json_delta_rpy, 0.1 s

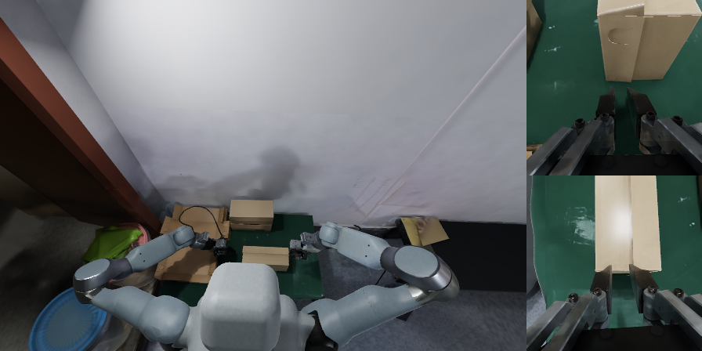R 320 -184 155, -1 46 -89, 100 3 1, 20. L 357 110 62, 0 -76 -65, -100 0 0, 13. Camera -42 -33 1224, 63 0 -77, 3 -100 2

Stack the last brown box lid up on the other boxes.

{"right": {"position": {"x": -2.1, "y": -7.2, "z": -5.0}, "rotation": {"roll": 1.5, "pitch": 0.8, "yaw": -0.3}, "grip": 0.14}, "left": {"position": {"x": 0.2, "y": -0.4, "z": -0.1}, "grip": 0.14}}
